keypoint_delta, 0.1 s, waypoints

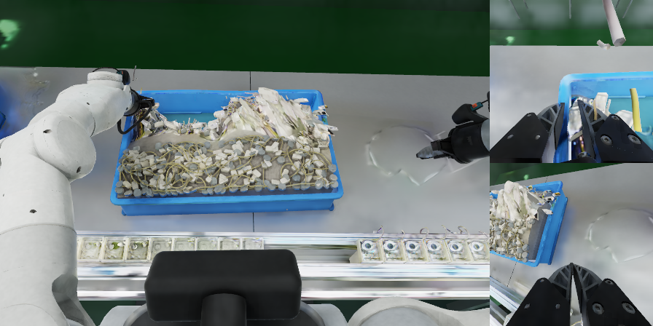R 451 638 443, -38 86 33, 91 31 26, 0. L -309 766 703, 0 78 62, 100 -1 1, 17. Camera 850, 3 84 55, 100 -3 0

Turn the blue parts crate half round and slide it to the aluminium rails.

R500500500500500501500500501 L526502501508499498517502500
